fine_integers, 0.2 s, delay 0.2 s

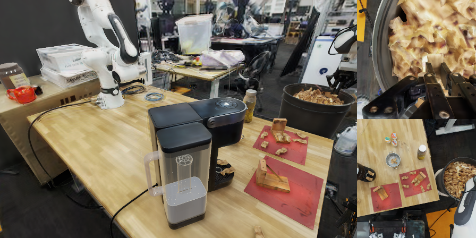R 461 -614 171, 7 -5 -100, 90 44 4, 16. Camera 264 598 542, 69 -52 -50, -61 -79 -2
46093,-61436,17068,16249,25949,-62,1557

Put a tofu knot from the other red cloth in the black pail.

47619,-62573,16442,15858,25987,267,4819
